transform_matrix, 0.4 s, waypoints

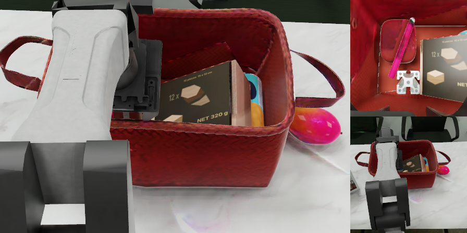R 340 -89 150, 44 -15 -89, -31 -95 1, 60. Camera -135 -39 711, 62 -17 -76, -26 -97 0
matrix: 0.846 -0.305 0.436 0.340 -0.268 -0.952 -0.147 -0.089 0.460 0.007 -0.888 0.150; gripper: 0.060

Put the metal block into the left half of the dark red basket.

matrix: 0.783 -0.311 0.538 0.334 -0.260 -0.950 -0.172 -0.086 0.565 -0.005 -0.825 0.231; gripper: 0.074
